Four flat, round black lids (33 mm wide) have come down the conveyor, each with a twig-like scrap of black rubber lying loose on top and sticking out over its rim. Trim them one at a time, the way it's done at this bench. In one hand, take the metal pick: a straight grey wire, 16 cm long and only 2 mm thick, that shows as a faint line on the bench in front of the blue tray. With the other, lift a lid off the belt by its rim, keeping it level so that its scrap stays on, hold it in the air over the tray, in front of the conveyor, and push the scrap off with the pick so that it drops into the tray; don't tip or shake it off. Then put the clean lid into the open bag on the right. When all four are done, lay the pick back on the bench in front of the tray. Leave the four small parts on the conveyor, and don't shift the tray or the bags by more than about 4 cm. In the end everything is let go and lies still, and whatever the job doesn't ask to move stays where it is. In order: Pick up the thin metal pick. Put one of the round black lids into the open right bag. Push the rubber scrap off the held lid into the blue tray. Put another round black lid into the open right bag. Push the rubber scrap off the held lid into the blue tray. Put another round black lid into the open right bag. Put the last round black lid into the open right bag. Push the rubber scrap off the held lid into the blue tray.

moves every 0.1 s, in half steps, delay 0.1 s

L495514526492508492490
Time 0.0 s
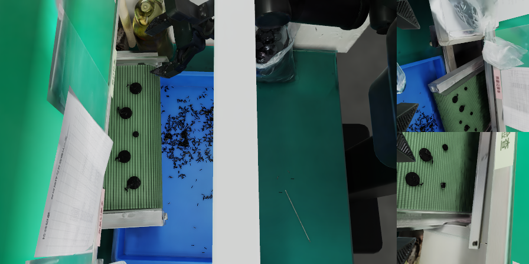C576 R465717355419558487485501599103e600676366 L518683220424559525531500595103e648642222

L487528551485518483490
L483518555489520489491e459504414
L481516555487520489485e441512413
L487530561483522483489
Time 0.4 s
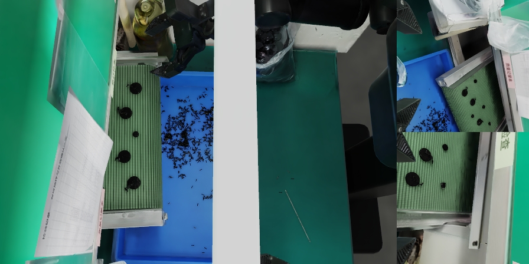C576 R465717355419558487485501599103e600676366 L516689227432569526539504592092e641645211

L481514557489520489492
L479514555489520489487
L477522559485522487489
L473510555488520493492e376542461
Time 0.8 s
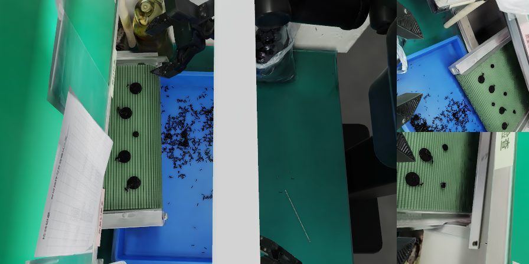C576 R465717355419558487485501599103e600676366 L516696238446580527551507585079e622652197

L481514551486520491487
L493532548481522483489
L491520528485516489492e375466439
L505528516485514489489e406468457
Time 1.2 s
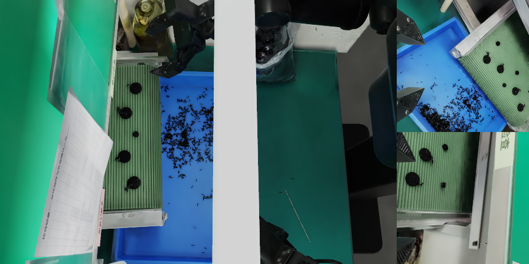C576 R465717355419558487485501599103e600676366 L515701249456586527563508577065e599655189

L523542517485516487491
L523534517491512489494
L529532512494508494491e485478481
L544540506492508494492e502466472
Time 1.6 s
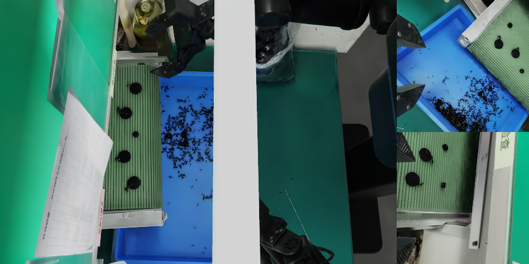C576 R465717355419558487485501599103e600676366 L518707252465591523570509571055e587652184

L566550504491510489494
L564548503492510492491
L566546506492510492493e505472480
L570546504493510490495e497472482
